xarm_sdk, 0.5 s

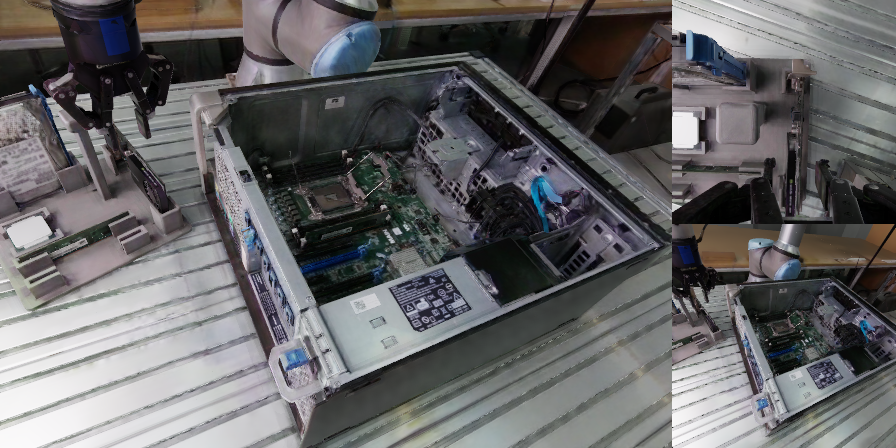R 237 -284 127, -2 -1 -100, -33 94 -1, 38. Camera 728 -274 490, -55 38 -75, 42 90 14
arm.set_servo_cartesian([236.6, -283.9, 127.0, -179.7, -1.4, -160.5])
arm.set_gripper_position(362)

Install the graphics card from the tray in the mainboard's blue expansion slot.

arm.set_servo_cartesian([236.5, -283.1, 114.5, -179.7, -1.5, -160.5])
arm.set_gripper_position(360)
